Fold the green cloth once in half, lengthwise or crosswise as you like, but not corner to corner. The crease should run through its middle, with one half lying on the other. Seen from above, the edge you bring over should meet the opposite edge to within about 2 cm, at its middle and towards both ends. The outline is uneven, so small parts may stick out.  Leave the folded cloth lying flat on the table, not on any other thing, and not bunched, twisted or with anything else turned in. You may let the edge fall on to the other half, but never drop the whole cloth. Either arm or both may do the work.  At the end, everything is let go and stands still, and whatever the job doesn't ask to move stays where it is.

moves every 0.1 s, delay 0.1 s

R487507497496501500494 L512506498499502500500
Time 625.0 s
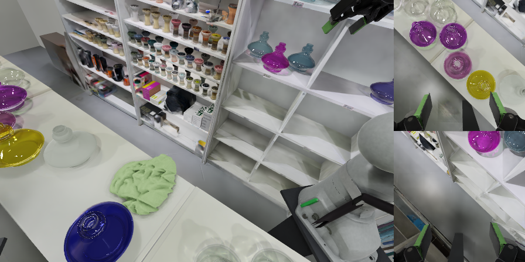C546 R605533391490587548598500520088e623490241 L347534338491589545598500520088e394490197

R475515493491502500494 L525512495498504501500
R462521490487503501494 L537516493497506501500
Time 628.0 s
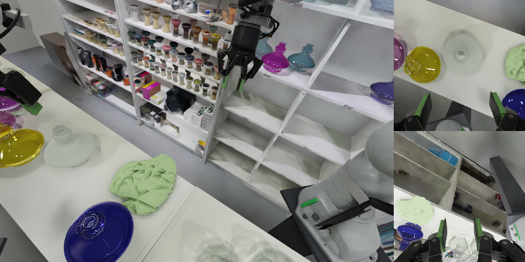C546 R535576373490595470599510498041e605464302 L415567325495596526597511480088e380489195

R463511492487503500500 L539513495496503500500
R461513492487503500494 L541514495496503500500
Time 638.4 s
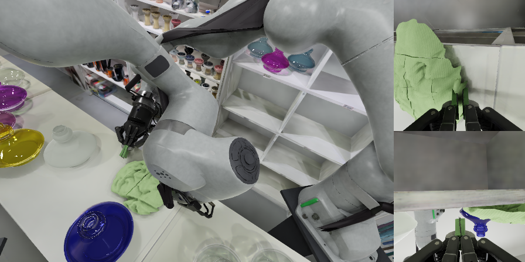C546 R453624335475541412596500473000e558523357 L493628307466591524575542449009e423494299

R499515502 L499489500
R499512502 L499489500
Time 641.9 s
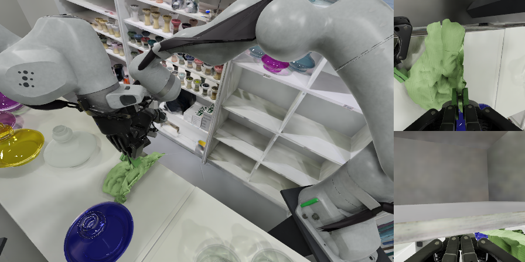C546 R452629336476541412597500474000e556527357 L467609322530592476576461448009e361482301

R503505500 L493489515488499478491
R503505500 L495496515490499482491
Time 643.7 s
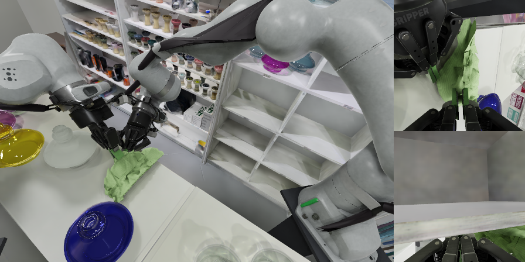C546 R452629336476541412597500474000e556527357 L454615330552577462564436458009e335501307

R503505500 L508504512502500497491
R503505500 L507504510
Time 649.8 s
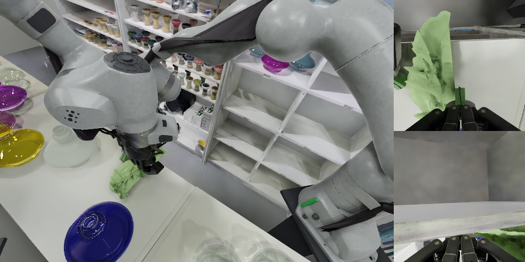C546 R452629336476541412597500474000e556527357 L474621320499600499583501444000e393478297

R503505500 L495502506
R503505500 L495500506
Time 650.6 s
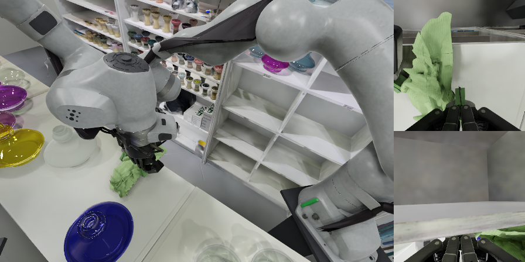C546 R452629336476541412597500474000e556527357 L474622321500600499584500445000e392478299

R503505500 L488500505
R503505500 L489500505
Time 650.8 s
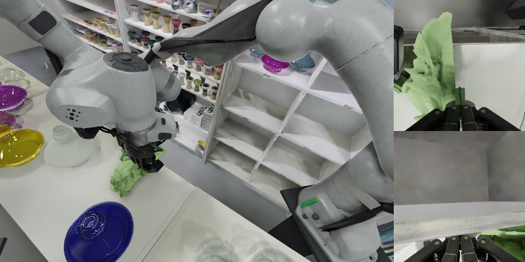C546 R452629336476541412597500474000e556527357 L474622321500600499584500445000e392478299

R503505500 L489500505
R503505500 L490500504
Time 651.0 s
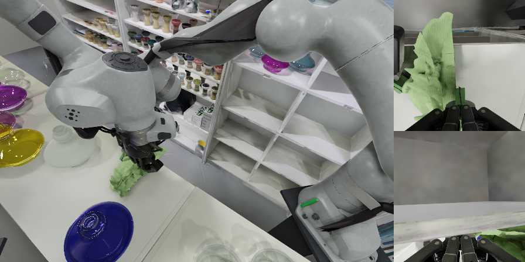C546 R452629336476541412597500474000e556527357 L473622322500600498584499445000e392478299

R503505500 L491500503
R503505500 L492499502
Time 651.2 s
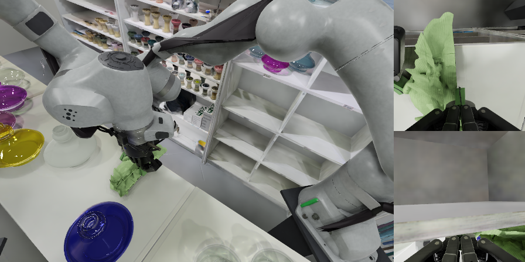C546 R452629336476541412597501474000e556527357 L473622322502600498583498444000e391478299

R503505499 L492500502
R503505499 L493500502
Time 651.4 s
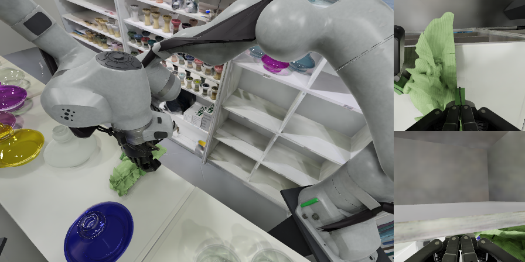C546 R452629336476541412597501474000e556527357 L473622322502600498583497444000e391478299

R503505499 L493500502
R503505499 L494499503
R503505499 L494499503
R503505499 L494499503
R503505499 L494499503
R503505499 L494499503
R503505499 L494499503
R503505499 L494499503
R503505499 L494499503
R501501500 L495484502502500502514
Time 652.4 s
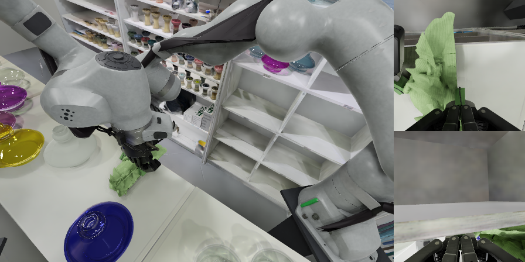C546 R452629336476541412597501474000e556527357 L473622322502600498583497444000e391478299

R499498502 L496469501502500502508
R497495503 L496458501502500502507
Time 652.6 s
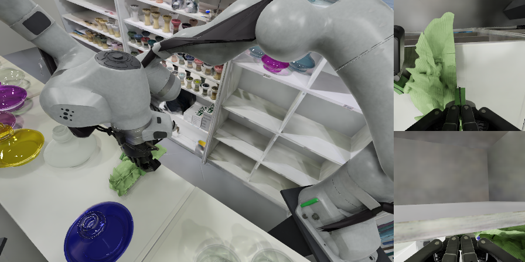C546 R452629336476541412597500474000e556527357 L473621322503600498582497443007e390478298

R493490507 L487452503502499503539
R489485512 L485452502503499502540
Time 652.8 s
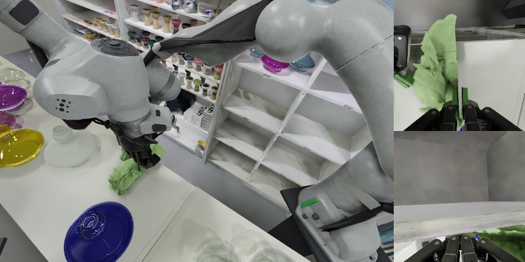C546 R452629336477542412597500474000e556528357 L472616323503600497582496443009e387475295

R489485511 L487464499503500502540
R486481512 L487472499503500503530
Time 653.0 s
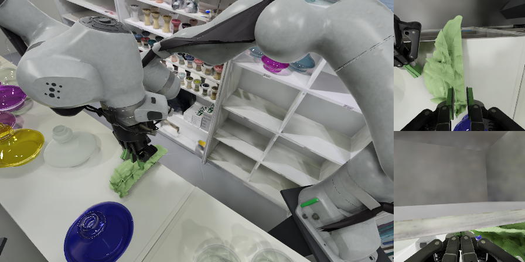C546 R452629338478542412597499475000e556528357 L470608324503600497582496444028e385471287

R487481508 L493481497502500502517e502489467
R495474515499501501515 L491477499501499501540e480495486
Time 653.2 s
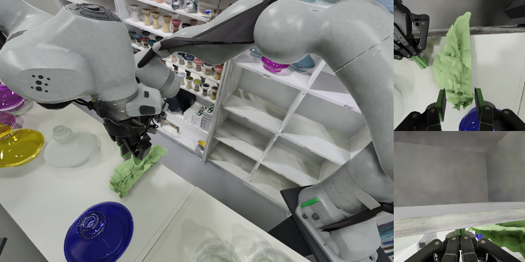C546 R452629340478543413597499475000e556529357 L465605324500600499582499443050e384469281

R504467522498501502515 L487472502500499499536
R510462528498501502515 L485468504500499498536
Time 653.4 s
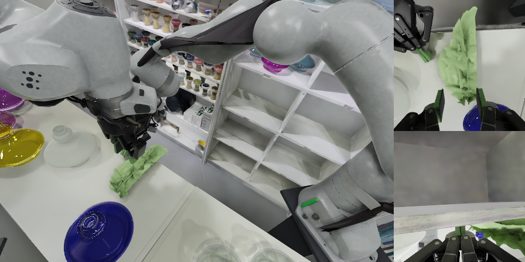C546 R452628342478544413597499475007e556529357 L461604324498600500582502443057e382468278

R510462524 L495469501499498495525
R510461522498501502515 L508472496498498493513
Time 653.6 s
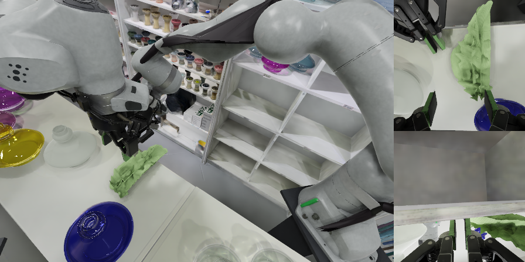C546 R454627346478543413597499475016e557529358 L456602327494600502581506442081e378467277

R509462518498500502515 L517477492497498492500
R508464514499500502514 L520482491498497494500
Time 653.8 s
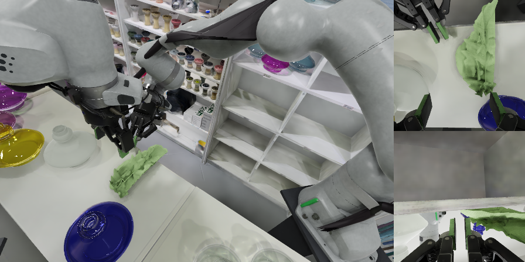C546 R456625349477543413597499474022e559528360 L454600327496600501581504442088e373468278

R506466512 L521484493499497495500
R504467510 L520485494500498496500
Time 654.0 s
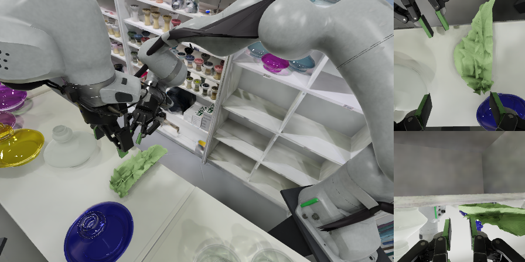C546 R458623352477543413597499475031e560527360 L454599326497600500581503442088e371468279

R504469508 L520485495500498496500
R503469507 L518486496500498496500
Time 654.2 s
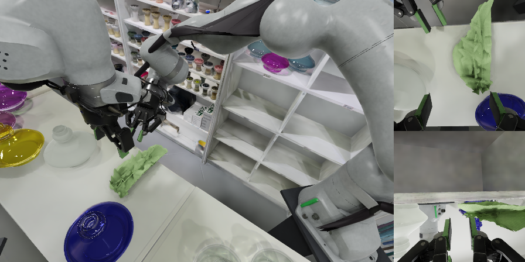C546 R459622354477543413597499475030e560526361 L455599326497600500582502442088e370468279

R503470506 L513489499499499497500
R503470506 L507493500
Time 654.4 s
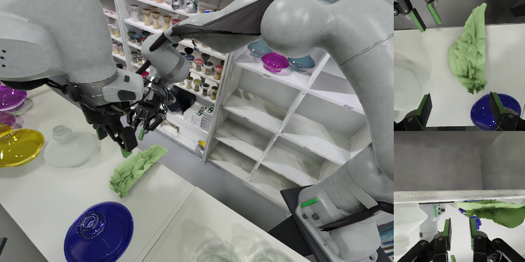C546 R459621355478543413597499475030e561526361 L457597325500600500582501443088e369469279

R503470506 L503497500
R501471504
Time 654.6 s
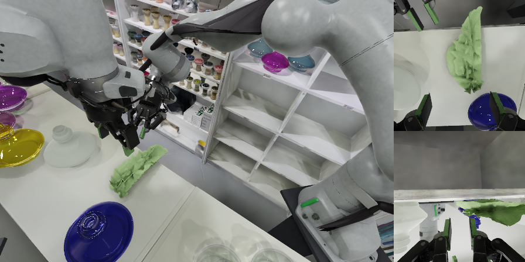C546 R460621356478543413597499475030e561526361 L458595325501600500582499443088e368469280

R500473502 L500502501
R499474500 L499503501
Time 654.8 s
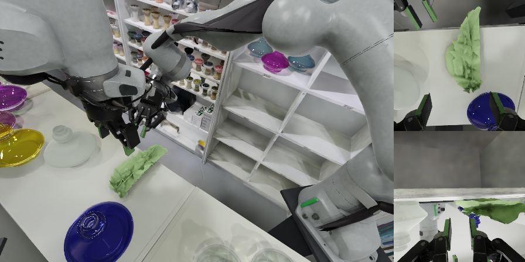C546 R461620357478543413597499475030e562525361 L459595325501600499582499443088e368469280

R498474499 L499502501
R498474499
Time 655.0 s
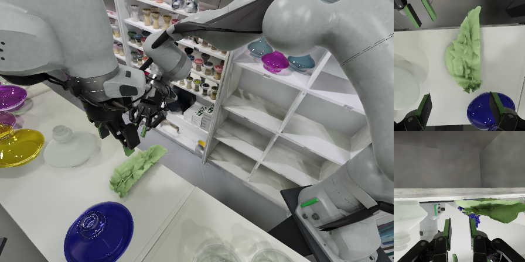C546 R461620357477543413597499474030e562525361 L459595325501600499582499443088e368469281

R498474499
R498477499
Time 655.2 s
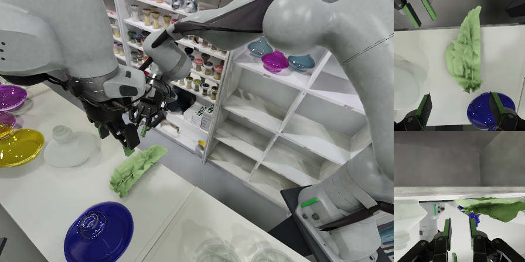C546 R461619357478543413597499475030e562525361 L459596325501600499583499444088e368469281

R498482498
R499490497
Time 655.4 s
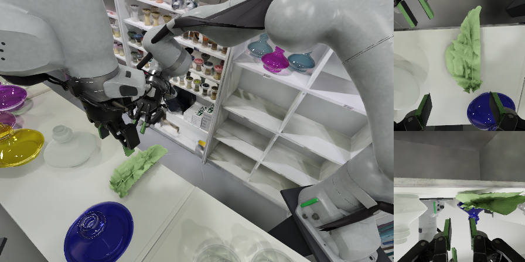C546 R461615357478544413597500476030e562523361 L459596325501600499583499444088e368469281

R499496496497502500500
R499501497498502500500
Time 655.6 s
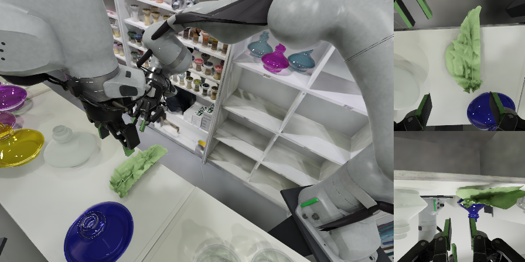C546 R461613357478543413597501475030e563521361 L459596325501600499583499444088e368469281

R498503498
R497502500
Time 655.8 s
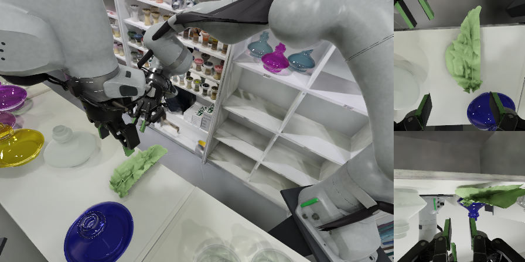C546 R461613356477542412597500475030e563521361 L459596325501600499583499444088e368469281

R496501501
R496501502
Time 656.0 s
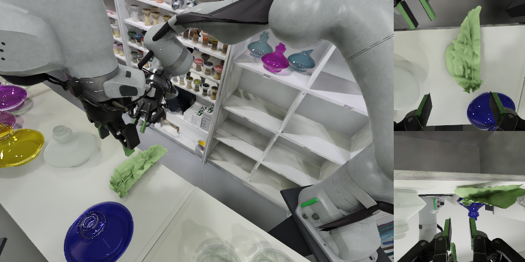C546 R461613356477541412597500475030e563521361 L459596325501600499583499444088e368469281

R497502502
R498502502
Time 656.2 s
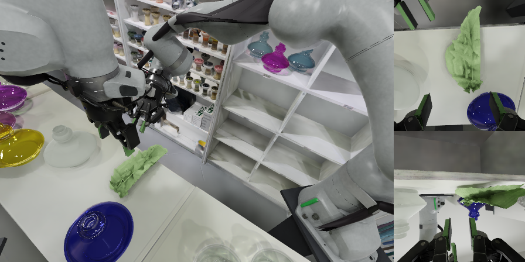C546 R461613356477541412597500474030e563521361 L459596325501600499583499444088e368469281

R499501501
R499501501
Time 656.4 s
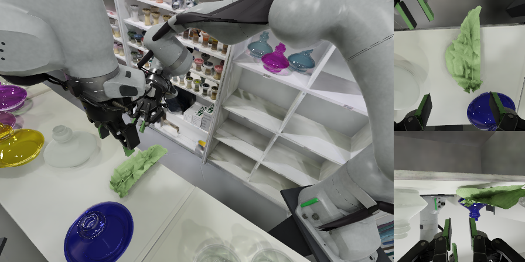C546 R461613356476542412597500474030e563521361 L459596325501600499583499444088e368469281

hold
hold
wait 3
